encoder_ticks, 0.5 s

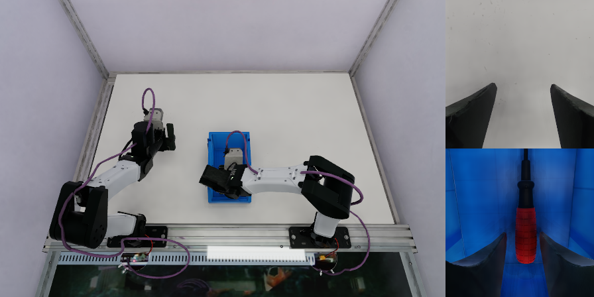R joints 69 102 61 -35 33 65, 180 -13 23, 58 0 -81, 1 -100 1, 35. L joints -12 74 29 17 -3 -5, 353 234 82, 87 -13 -47, -11 -99 6, 58. Camera -178 4 939, 49 2 -87, 1 -100 -1
2837,3205,2741,1645,2420,2786,35,1906,2886,2373,2243,2013,1987,58

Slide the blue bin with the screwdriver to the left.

2834,3162,2834,1510,2422,2773,36,1716,2852,2640,1732,1870,1806,58
